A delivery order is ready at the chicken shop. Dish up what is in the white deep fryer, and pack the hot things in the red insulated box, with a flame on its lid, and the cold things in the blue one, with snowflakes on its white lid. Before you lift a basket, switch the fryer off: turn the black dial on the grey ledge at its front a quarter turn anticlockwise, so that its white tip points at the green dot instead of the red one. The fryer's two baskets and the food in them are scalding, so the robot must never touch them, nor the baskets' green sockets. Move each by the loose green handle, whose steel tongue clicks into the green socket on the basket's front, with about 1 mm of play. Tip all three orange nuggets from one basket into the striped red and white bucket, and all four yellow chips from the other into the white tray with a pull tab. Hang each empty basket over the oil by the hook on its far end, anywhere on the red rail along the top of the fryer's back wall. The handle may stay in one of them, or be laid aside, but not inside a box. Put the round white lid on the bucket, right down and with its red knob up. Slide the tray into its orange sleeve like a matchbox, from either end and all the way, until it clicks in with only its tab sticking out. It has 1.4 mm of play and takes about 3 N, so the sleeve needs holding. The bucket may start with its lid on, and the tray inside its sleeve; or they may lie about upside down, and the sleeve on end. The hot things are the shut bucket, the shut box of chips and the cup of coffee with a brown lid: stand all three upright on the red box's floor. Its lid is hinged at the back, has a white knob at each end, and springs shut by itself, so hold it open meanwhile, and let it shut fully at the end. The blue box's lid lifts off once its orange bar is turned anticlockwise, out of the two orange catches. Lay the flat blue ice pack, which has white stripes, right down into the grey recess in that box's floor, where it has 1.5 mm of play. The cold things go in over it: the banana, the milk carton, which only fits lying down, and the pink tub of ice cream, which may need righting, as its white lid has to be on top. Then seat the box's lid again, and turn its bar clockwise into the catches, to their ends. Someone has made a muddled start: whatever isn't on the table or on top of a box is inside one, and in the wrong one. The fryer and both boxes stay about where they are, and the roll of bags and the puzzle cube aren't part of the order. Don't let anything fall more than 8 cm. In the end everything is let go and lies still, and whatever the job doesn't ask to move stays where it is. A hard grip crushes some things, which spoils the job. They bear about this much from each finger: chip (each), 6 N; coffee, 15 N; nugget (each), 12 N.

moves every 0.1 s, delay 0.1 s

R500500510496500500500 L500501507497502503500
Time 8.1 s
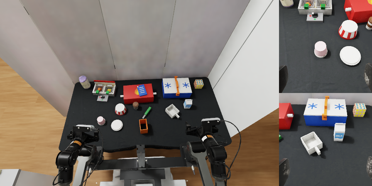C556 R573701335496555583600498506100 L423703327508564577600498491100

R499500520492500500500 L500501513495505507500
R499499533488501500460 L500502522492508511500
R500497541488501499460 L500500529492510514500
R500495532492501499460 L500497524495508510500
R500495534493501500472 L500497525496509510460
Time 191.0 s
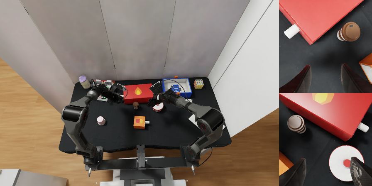C556 R516723385470587540580499560055 L460731390540590519577478440038

L491496514512522507500
L491497514512522507500
L492497513512522507500
L492498514513522507500
L492498515513522507500
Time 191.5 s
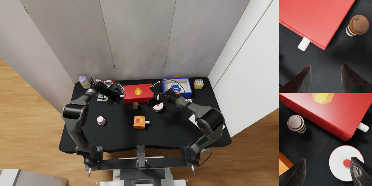C556 R516723385470587540580499560055 L456730395539590522556496418038

L493500516513522508500
L494500517513522508500
L495503518513522508500
L495505519513520508500
L496503516510514506500
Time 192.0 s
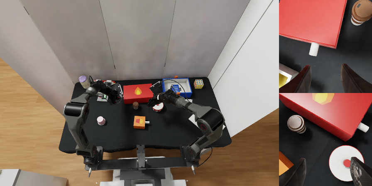C556 R516723385470587540580499560055 L454733401537590524525515404038

L498503513507510504500
L499503512505507503500
L500504511505506502500
L501504511505505502500
L501503511505505502500
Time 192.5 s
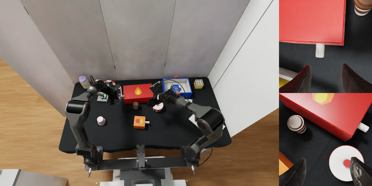C556 R516723385470587540580499560055 L453736403536590525513521403038

L502503511505504502500
L502501510504503501500
L502498508503502500500
L502496506
L501495505
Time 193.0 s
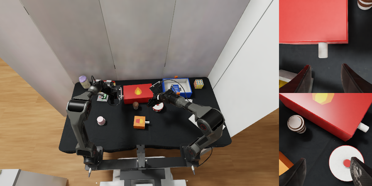C556 R516723385470587540580499560055 L453738405536590526507525403038

L501496505
L501496505
L501497504
L501498502
hold
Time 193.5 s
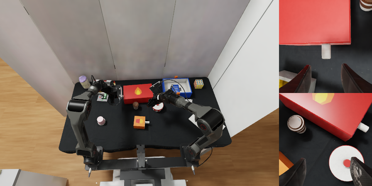C556 R516723385470587540580499560055 L453737406536589527507526404038

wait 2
L504510503
L509520505
L512527507
L514528507
L512522507
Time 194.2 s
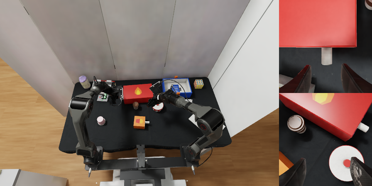C556 R516723385470587540580499560055 L456745408536589527508525404038

L510517506
L507509504
L505503502
L503500500
L503499500
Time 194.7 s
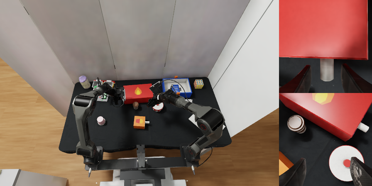C556 R516723385470587540580499560055 L458750410536589527508526404038

L503500499
L502499499
L502500499
hold
L501500499499500500461
L500500500499499500461
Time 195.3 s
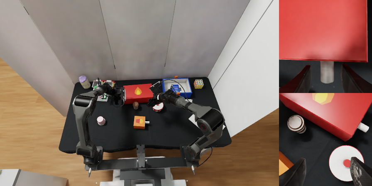C556 R516723385470587540580499560055 L458749410536589527508526404031

L500500500499499500477
L500500500499499500484
L500500500499499500484
L500500500499499500484
L500489504502499500490
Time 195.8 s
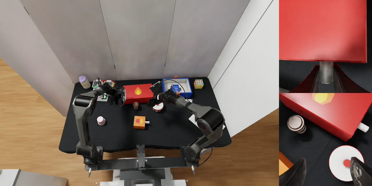C556 R516723385470587540580499560055 L458749410536589527508526404016

L499479508504499500490
L499471514506499500490
L499463520508499499490
L498460526510499499490
L498460532512500499490
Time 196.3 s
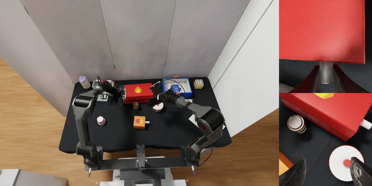C556 R516723385470587540580499560055 L458744412535589528507527404016

L497462537513499499490
L497465539513498499490
L497472541512498499490
L497479540510497499490
L497488527507497499490
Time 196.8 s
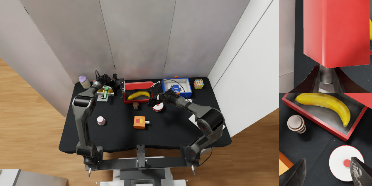C556 R516723385470587540580499560055 L458734425535585539505540408016

L497494522505497499490
L497496522505497499490
L497496524505497499490
L497497518504498499490
L497499515503498499490
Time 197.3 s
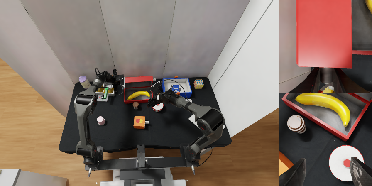C556 R516723385470587540580499560055 L457732434535583544505545411016

L497500514503498499490
L497500514503498499490
L497501513503498499490
L497501513503498499490
L496502513503498499490
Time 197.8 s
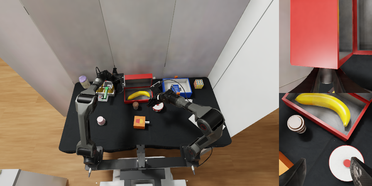C556 R516723385470587540580499560056 L457732438535581547505548412016

L496502512503498499490
L497501509502498499490
L497501506
L497501505
L497501504
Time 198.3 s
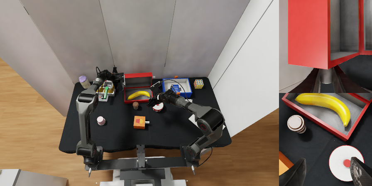C556 R516723385470587540580499560055 L457733440535581548505549413016

L497501504
L497500504
L498500503
L499500502
hold
hold
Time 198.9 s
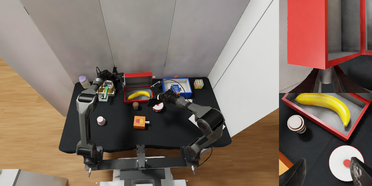C556 R516723385470587540580499560056 L457733441535580549505550414016

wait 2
R514505501503502499500
R528510501506503498500
R524508500505503498500
R528507501507503499511
R532508501509503499511
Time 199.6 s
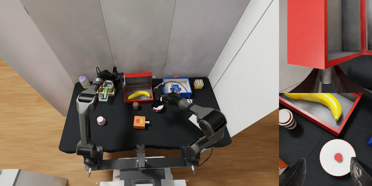C556 R524726385474586544582496557061 L457733441534580549505550414016

R539510501510504499506
R541511500510504498500
R541510500510504499500
R540510499511504499500
R540510498511504499500
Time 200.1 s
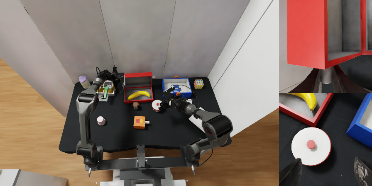C556 R542731385479580556587489549066 L457733441534580549505550414016

R540509497511504500500
R539509496510505500500
R524505497507503500500
R524504496507503501500
R530506495508504501500
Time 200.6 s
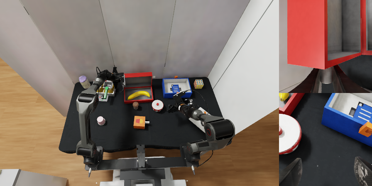C556 R555736385483575565590484541066 L457733441534580549505550414016

R536508492509506503500
R537509490509506503500
R536510489508507504500
R525508491506505504500
R520507491506505505500
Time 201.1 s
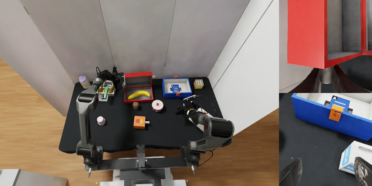C556 R573739382489566574595484527066 L457733441534580549506550414016

R519507491506505506500
R517508491505505505500
R513506491506505505500
R509505492506505505500
R507504492505505505500
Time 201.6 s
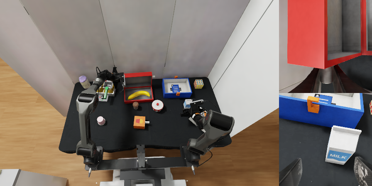C556 R581742380492561579598490517066 L457733441534580549506550414016

R505503494505504504500
R504503494504503503500
R503502495503502502500
R503503495505504504500
R502504495506507505500
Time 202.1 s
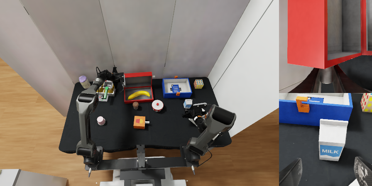C556 R585743378494556583599495510066 L457733441534580549506550414016

R501503495507507505500
R501500497505505502500
R500498498503502501500
R498499497
R497500497
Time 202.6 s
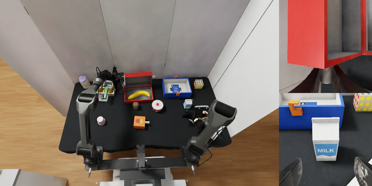C556 R586744378498551586600499502066 L457733441534580549507550414016

R496500497
R497499498
R497500498
R498500499
hold
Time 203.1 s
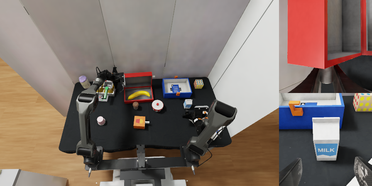C556 R586744378498550586600499502066 L457733441535580549507550414016

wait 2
R499506512
R499513525
R500517534
R505516539502502498500
R505514533502502498500
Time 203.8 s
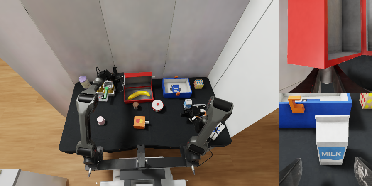C556 R584750385496552586600500504066 L457733441535580549507550414016

R505511528
R504505518
R502501510
R502499505
R502498504
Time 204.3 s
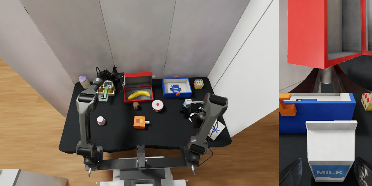C556 R585753391498551586600499503066 L457733441535580549507550414016

R502498504
R502498505
R502498504
R501499502
R501500501500501501460
R500500500500500501460
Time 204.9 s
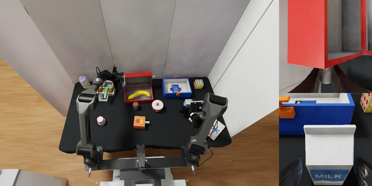C556 R585753392498551586600498503059 L457733441535580549507550414016

R500500500500500501460
R500500500500500500460
R500500500500500500460
R501500500500500500460
R500487501
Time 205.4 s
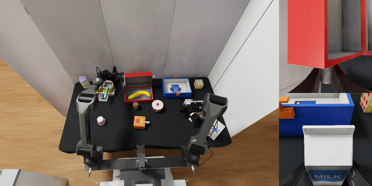C556 R585753392498550586600499503042 L457733441535580549507550414016

R500473502500499499490
R500463509500495492490
R499459516499491486490
R497463520498488481490
R497468521497487479490
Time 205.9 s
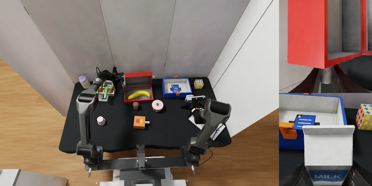C556 R586739397499549587599488508042 L457733441535580549507550414016

R497474519496487478490
R498477518496487478490
R498480517495488477490
R498482516495488477490
R498486516494488477490
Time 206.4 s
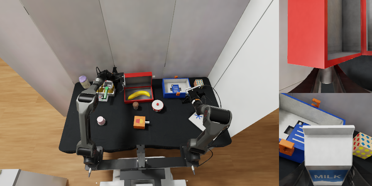C556 R585730405499553585590463524042 L457733441535580549507550414016

R499489515493488478490
R499491515492488478490
R499493515491488478490
R499496515490488479490
R499499514490489479490
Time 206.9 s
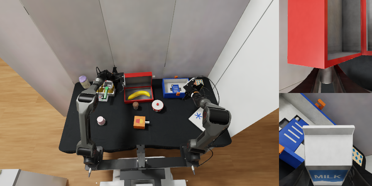C556 R585726413503561579567440544042 L457733441535580549507550414016

R499503513489489480490
R499504512488489479490
R499505512488489480490
R499505512487488480490
R498507512486488481490
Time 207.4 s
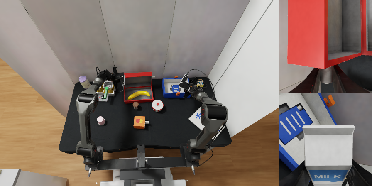C556 R584726418509569572544433560042 L457733441535580549507550414016

R497508511486489482490
R496510510485490483490
R496511510485490483490
R496512511483490483490
R496513511482491483490
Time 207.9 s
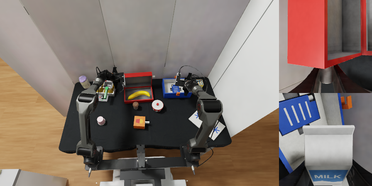C556 R582730424516578560517438577042 L457733441535580549507550414016

R497509515482493483490
R497506518481496483490
R501497519483500483490
R504492517485502484490
R506492509489502488490
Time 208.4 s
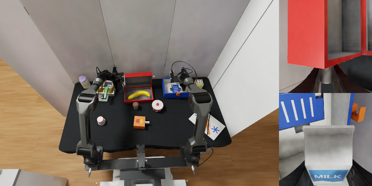C556 R580732434533585541499457590042 L457733441535580549507550414016

R508492506489506489490
R509493505489510489490
R507495502491509491490
R505501497494508494490
R503505497496506497490
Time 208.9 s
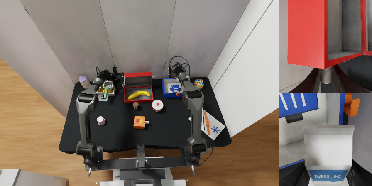C556 R582731437545584529503466594042 L457733441535580549507550414016

R502506499498506498490
R502506499498506498490
R501505498498507498490
R501505498498507498490
R501502498498505498490
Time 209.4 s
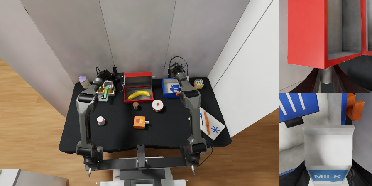C556 R582735438549584523510468594042 L457733441535580549507550414016

R502499497499503498490
R502497497
R502496498
R502496498
R502497497
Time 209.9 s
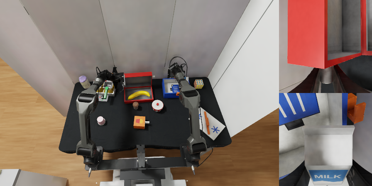C556 R582735438549584522512468594042 L457733441535580549507550414016

R502498497
R501498498
hold
hold
hold
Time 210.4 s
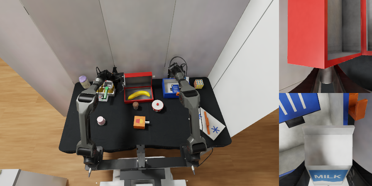C556 R582735438551583521512469594042 L457733441535580549507550414016

hold
R502505499499500499490
R503511499
R503520499
R502527500
R501523502
R501522503
R501520503
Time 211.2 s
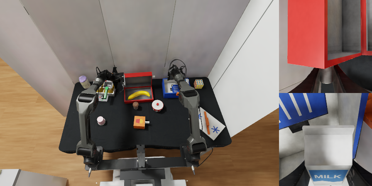C556 R583741437552583519513470595042 L457733441535580549507550414016

R501519502
R501516502
R501514502
R501513502
R501513502
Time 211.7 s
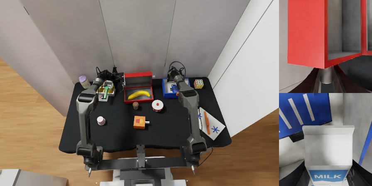C556 R583746437552583520513470594042 L457733441535580549507550414016

R501514502
R502515502
R501513503
R502510502
R502507502
